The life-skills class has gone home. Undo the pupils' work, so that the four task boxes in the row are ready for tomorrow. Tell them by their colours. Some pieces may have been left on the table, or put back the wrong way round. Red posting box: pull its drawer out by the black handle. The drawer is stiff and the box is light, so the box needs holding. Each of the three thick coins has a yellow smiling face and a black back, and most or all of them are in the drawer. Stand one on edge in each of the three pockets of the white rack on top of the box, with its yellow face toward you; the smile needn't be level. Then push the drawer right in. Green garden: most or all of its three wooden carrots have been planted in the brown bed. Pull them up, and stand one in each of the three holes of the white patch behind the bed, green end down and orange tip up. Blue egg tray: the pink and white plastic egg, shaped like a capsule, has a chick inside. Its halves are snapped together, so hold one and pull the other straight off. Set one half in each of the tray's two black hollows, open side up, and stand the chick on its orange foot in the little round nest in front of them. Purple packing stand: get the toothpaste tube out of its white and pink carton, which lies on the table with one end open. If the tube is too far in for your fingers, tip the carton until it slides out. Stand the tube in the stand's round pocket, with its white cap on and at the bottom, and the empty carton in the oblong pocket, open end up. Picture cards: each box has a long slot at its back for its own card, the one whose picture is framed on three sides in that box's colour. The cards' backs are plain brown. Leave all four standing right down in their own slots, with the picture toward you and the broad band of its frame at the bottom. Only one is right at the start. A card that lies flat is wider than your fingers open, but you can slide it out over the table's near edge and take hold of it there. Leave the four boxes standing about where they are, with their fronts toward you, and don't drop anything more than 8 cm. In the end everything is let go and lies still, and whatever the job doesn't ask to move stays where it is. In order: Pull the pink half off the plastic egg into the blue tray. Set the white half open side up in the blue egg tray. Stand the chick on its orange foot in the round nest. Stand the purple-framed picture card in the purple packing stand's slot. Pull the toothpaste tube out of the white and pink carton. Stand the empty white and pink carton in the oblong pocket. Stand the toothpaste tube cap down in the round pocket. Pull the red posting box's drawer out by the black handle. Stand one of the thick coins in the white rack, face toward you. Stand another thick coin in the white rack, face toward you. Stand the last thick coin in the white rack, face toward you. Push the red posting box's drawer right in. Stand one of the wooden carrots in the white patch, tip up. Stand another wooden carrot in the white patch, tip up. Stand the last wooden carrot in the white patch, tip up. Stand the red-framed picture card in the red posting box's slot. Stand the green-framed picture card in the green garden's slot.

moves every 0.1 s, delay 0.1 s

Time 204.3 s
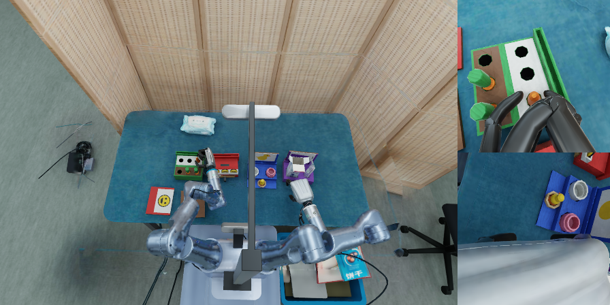C562 R572795357457587524475462589042e625725297 L457815408438577519529500596028e473740337

hold
L505490499
L510481497
L508471493501498500500
L504468487501496500500
L491478482501492500508
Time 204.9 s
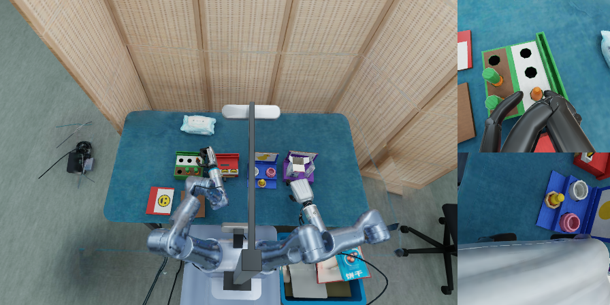C562 R572795357457587524475462589042e625725297 L459807406438577517527500596028e475735339

L479490479500489500508
L475497479499489500505e489500504
L479500483500491500506e489504503
L482503485500493500506
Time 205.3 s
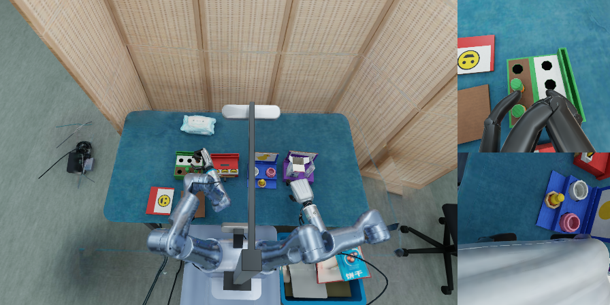C562 R572795357457587524475462589042e625725297 L452803398436577509514500599034e474731341

L486504487500494500500
L488503489500495500500
L491503492500496500500
L494505495
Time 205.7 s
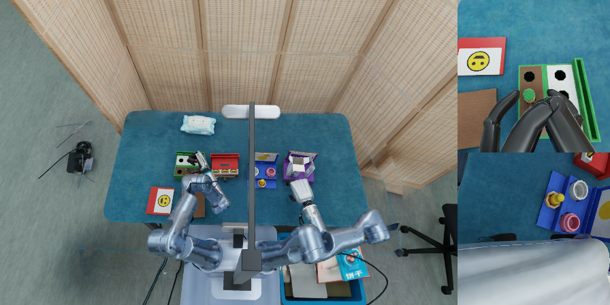C562 R572795357457587524475462589042e625725297 L446804393436576503506501600036e472733341

L497507497
L498508498500499500500
L498507499
L498507499
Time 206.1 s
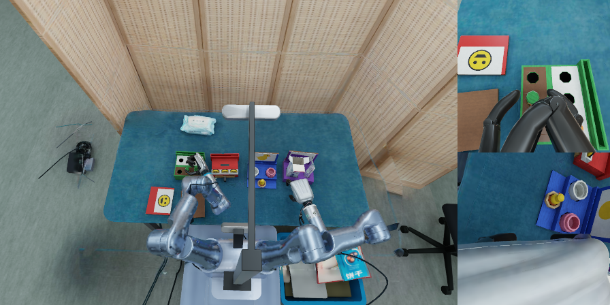C562 R572795357457587524475462589042e625725297 L445807392436577502504500600036e472735340

L498506499500499500500
L499504499
hold
hold
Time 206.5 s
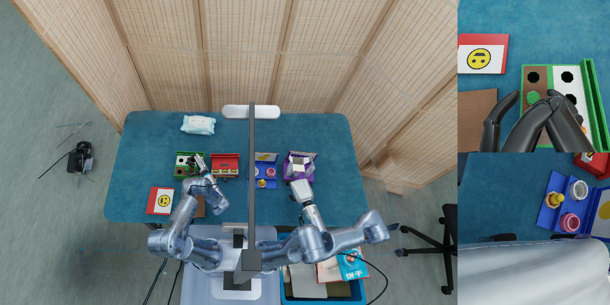C562 R572795357457587524475462589042e625725297 L445808392436577502503500600036e472737339

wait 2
L499509500
L499517500501500500500
L500519499
L500517500
